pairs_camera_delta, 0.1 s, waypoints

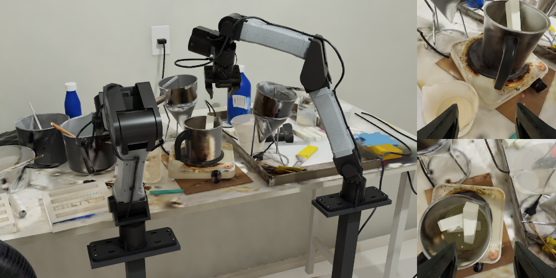R 35 -135 1425, -6 60 79, 99 -4 10, 53. L -161 4 1353, 51 13 85, 85 8 -52, 53. Camera 675, 0 -92 -38

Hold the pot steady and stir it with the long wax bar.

R: position x=-17 y=+13 z=+2 rotation rx=+2.1 ry=+2.9 rz=+0.2 | L: position x=+19 y=-4 z=+12 rotation rx=+7.9 ry=+6.3 rz=+2.1 grip=-1
